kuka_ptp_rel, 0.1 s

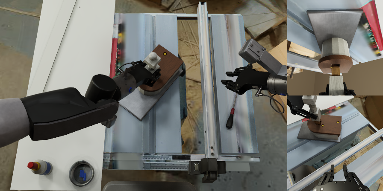R joints 113 68 -125 -97 71 27 34, 488 -212 155, 36 56 -75, 84 -55 0, 22. L joints -111 34 129 -103 64 -9 -19, 525 13 137, 60 -47 -65, 62 78 0, 34. Camera 172 32 909, 33 0 -95, 1 -100 0

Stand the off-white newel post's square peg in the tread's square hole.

R: GRIP(22.2)
L: PTP_REL {A1 0.58, A2 -0.21, A3 0.19, A4 0.26, A5 0.35, A6 0.51, A7 -0.02}
L: GRIP(0.0)
